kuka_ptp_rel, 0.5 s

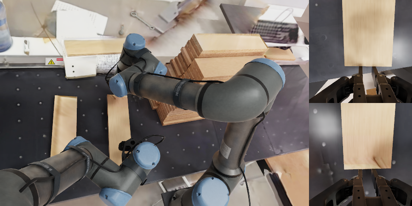R joints -60 -112 -107 -54 92 -141, 544 -128 51, -5 1 -100, 16 99 0, 20. L joints -140 -89 -138 -38 94 -42, 157 -64 49, 10 -2 -99, -15 -99 0, 20. Camera -100 216 1007, 47 -41 -78, -27 -91 32

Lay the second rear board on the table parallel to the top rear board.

R: PTP_REL {A1 0.14, A2 -1.68, A3 -0.67, A4 2.44, A5 -0.02, A6 0.15}
R: GRIP(20.1)
L: PTP_REL {A1 -0.43, A2 -3.03, A3 -0.96, A4 3.82, A5 0.21, A6 -0.71}
L: GRIP(20.4)
